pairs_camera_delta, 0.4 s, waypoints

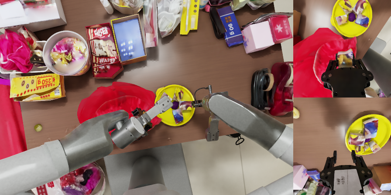R 216 20 1059, -1 0 100, -99 13 -1, 42. L -5 71 1000, 20 -12 97, 61 80 -3, 33. Camera 1175, 0 -4 -100

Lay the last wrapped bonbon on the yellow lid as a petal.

R: position x=+74 y=-51 z=-10 rotation rx=+1.4 ry=-0.8 rz=+8.9 grip=+1 | L: position x=+79 y=-16 z=+45 rotation rx=+0.3 ry=-0.1 rz=+2.0 grip=-33
